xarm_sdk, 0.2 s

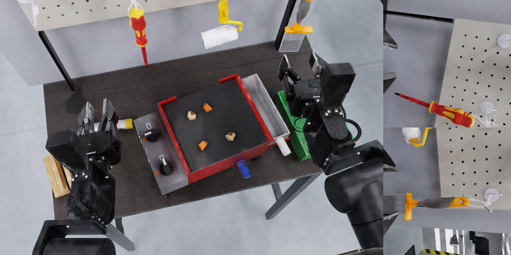R 515 -280 259, 96 -15 -22, -16 -99 -2, 55. L 521 141 235, 97 -18 -19, -13 -96 23, 31. Camera 142 44 953, 38 -10 -92, -25 -97 0
right.set_servo_cartesian([515.0, -279.9, 258.6, -175.3, -77.4, -13.8])
right.set_gripper_position(442)
left.set_servo_cartesian([520.6, 141.3, 234.6, 129.1, -72.7, 41.9])
left.set_gripper_position(249)

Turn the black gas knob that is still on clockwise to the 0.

right.set_servo_cartesian([538.6, -292.5, 288.0, -179.3, -75.1, -10.9])
right.set_gripper_position(436)
left.set_servo_cartesian([517.1, 133.7, 231.7, 125.5, -66.7, 49.1])
left.set_gripper_position(239)
